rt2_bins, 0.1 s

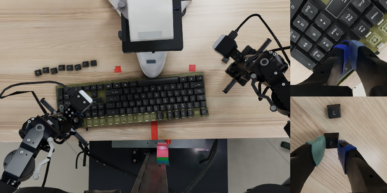R 288 -225 48, 22 5 -97, 75 -65 13, 15. L 154 211 40, 19 -19 -96, -71 -70 -1, 0. Camera 147 -7 853, 7 4 -100, -1 -100 -4

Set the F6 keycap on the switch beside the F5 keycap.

0 118 135 129 128 127 136 228 128 128 128 128 128 128 255
